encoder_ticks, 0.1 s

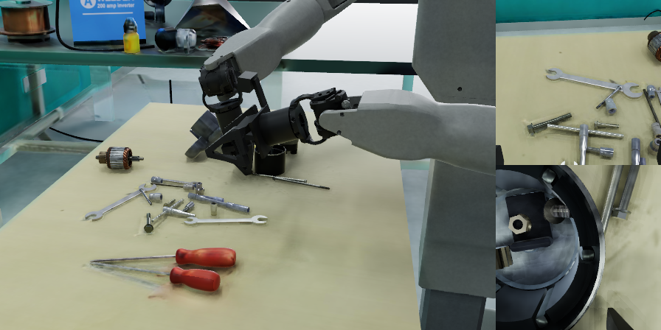R joints -58 -24 93 80 21 39 78, 470 -1 17, -30 -5 -95, -14 99 0, 32. L joints -30 4 2 -126 5 26 1, 450 239 167, 94 -3 -35, -2 -100 2, 89. Camera 134 1175 536, 25 -89 -39, -96 -27 0
1388,1770,3110,2957,2287,2497,2934,32,1706,2094,2072,616,2107,2346,2062,89

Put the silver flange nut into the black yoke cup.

1399,1770,3100,2954,2292,2499,2939,34,1706,2094,2072,616,2107,2346,2062,89
